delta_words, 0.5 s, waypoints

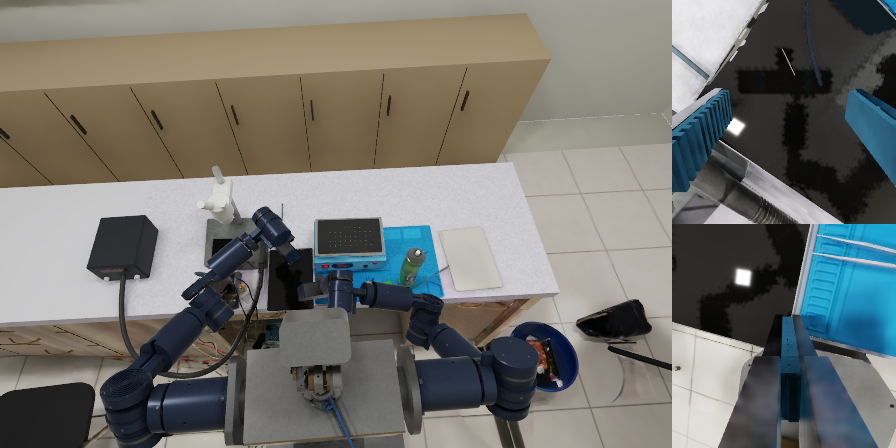R -90 1245 448, -30 94 16, 94 25 24, 0. L -202 1239 603, 9 99 8, 66 0 -75, 61. Camera 1313, -2 86 51, 100 2 0

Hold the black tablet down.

R left 5 down 2 away 3 tipaway 0 L right 5 down 4 away 2 cw 2 close 1
